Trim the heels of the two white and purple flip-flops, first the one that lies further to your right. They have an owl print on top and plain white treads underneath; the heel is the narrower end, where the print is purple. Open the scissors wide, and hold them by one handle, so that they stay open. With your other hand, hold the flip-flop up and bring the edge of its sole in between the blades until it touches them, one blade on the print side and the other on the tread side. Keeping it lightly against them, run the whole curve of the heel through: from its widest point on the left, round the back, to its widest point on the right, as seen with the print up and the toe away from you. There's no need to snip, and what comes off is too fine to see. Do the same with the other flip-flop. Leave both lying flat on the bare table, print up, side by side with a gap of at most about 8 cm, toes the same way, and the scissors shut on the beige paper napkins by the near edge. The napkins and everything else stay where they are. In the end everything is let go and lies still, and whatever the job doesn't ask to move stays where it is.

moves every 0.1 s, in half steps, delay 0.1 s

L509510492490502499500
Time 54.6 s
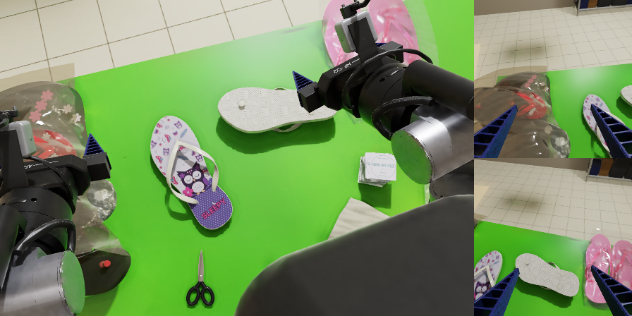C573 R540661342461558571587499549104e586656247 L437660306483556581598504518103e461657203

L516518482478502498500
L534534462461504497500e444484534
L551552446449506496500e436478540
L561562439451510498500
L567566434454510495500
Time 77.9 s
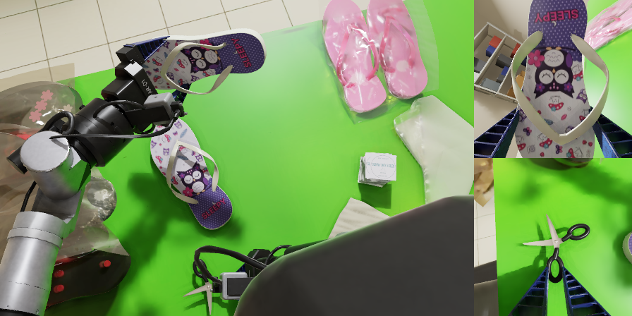C573 R500719255434575495498505600021e602653228 L482676350562521576535579450089e440639232

R494426586469558528490
R507442614466568532490
R511450622465570536490e509494492
R526462626468566532490e511496499
R533466622472560532490
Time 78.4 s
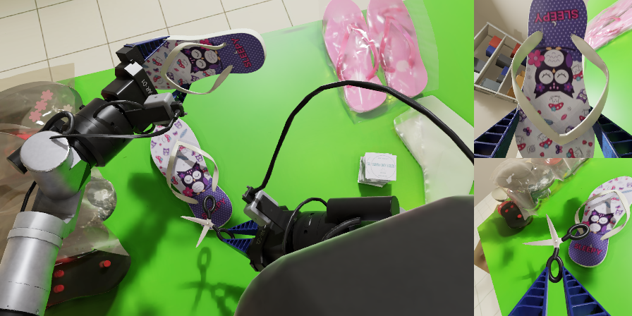C573 R501703282417553519545542579021e605651225 L482676350562521576535579450089e440639232

R544468621474558532490
R549468618474556534490
R556466616478552533490
R557462612480548532490e505500512
R542458600485538525490e502504521
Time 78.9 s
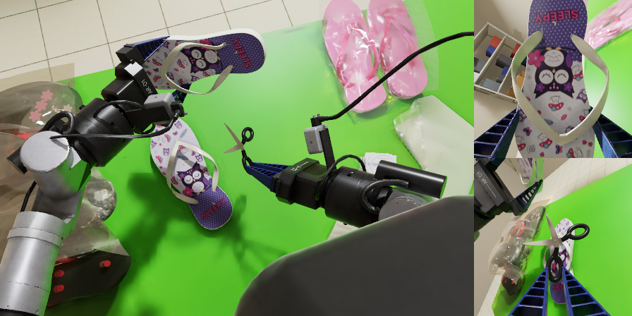C573 R514693312421535550556574538021e603652225 L482676350562521576535579450089e440639232

R523452588491528518490
R496448565497516512490
R478448546501506504490
R477460529e497504532
R484472520e510500530
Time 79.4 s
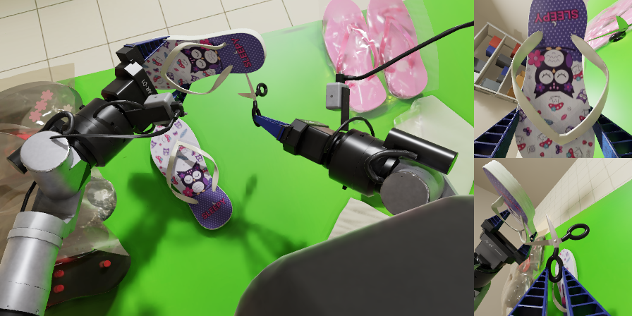C573 R514682328425531559554580527021e600654230 L482676350562521576535579450089e440639232

R491490508
R496494501
hold
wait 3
L506506495
L509512492
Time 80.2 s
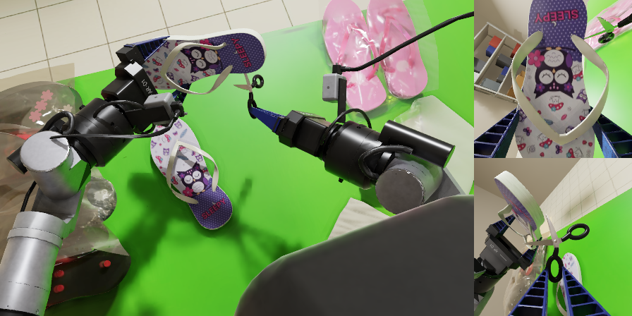C573 R512681328425530559554580527021e601653233 L482675350562520576535579450089e440640232

L515522485501502498490
L520526483
L515522485
L509516490
L501504496503504505490
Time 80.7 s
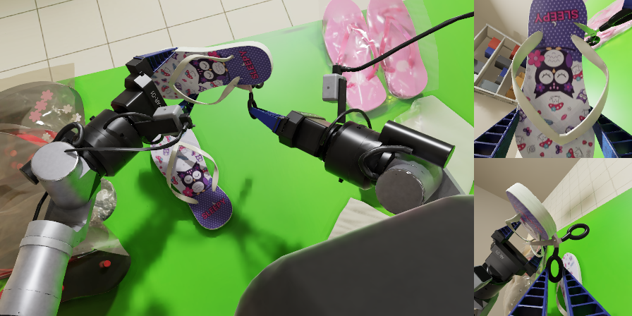C573 R513681328425531559554580527021e601653233 L486680347563520575534579450089e441641231

L493500502504506509490
L484490512505508518490
L479484517507510525490
L478476519508514529490
L482472520510516532490
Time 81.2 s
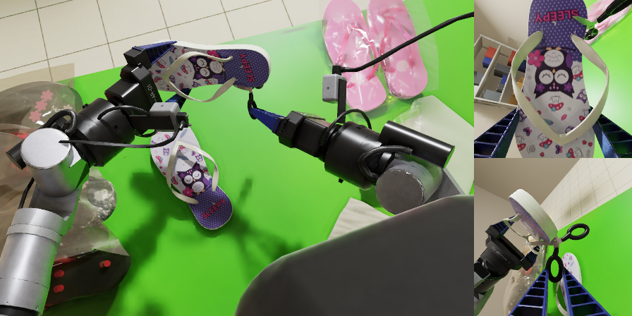C573 R512681328425531558554580527021e601653233 L483676349566527570516586452089e439636235

L488466521510518536490
L494464521512518539490
L500462521512518539490
L505462518512520539490
L508462515512520539490
